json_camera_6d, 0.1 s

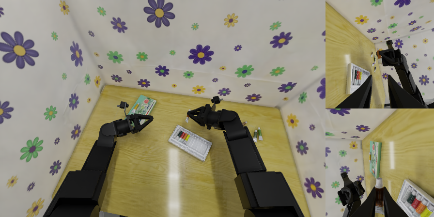R 122 25 643, -77 -13 63, 46 57 68, 11. L -53 44 611, 93 -28 22, 14 -29 -95, 25. Base. Camera 678, 1 -51 -86
{"right": {"position": [0.122, 0.025, 0.643], "rotation": [0.450, -0.808, 0.380, 0.455, 0.574, 0.681], "gripper": 0.011}, "left": {"position": [-0.053, 0.044, 0.611], "rotation": [-0.330, -0.916, 0.229, 0.141, -0.288, -0.947], "gripper": 0.025}, "base": [0.000, 0.000, 0.000]}

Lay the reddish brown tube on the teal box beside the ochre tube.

{"right": {"position": [0.093, 0.030, 0.634], "rotation": [0.397, -0.833, 0.386, 0.338, 0.524, 0.782], "gripper": 0.000}, "left": {"position": [-0.047, 0.050, 0.607], "rotation": [-0.354, -0.895, 0.272, 0.063, -0.313, -0.948], "gripper": 0.025}, "base": [0.000, 0.000, 0.000]}
